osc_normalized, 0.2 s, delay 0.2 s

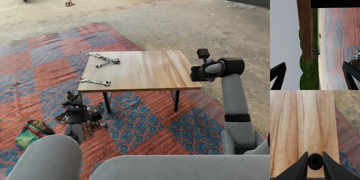R 585 -239 338, 69 4 -72, 5 -100 -1, 22. L 482 323 263, 100 3 0, 0 1 -100, 89. Base. Camera 64 60 775, 69 0 -72, 0 -100 0

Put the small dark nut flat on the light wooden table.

[0.019, 0.027, -0.096, 0.009, 0.048, -0.016, 1.00, 0.000, 0.000, 0.000, 0.000, 0.000, 0.000, -0.98, 0.000, 0.000, 0.000]
